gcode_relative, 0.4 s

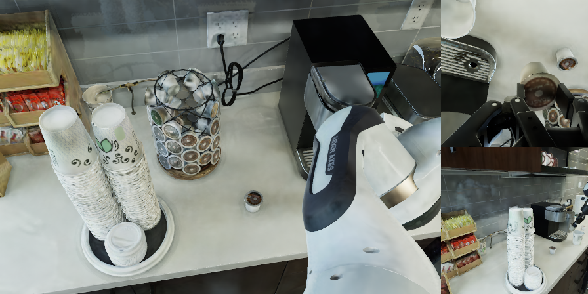R 555 -267 224, 42 20 -89, -44 90 -1, 40. Camera 141 -7 865, 63 -3 -78, -4 -100 0

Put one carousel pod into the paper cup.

G91 G1 X-0.1 Y-77.0 Z-23.2 A-7.0 B15.2 C-3.4 S39.6
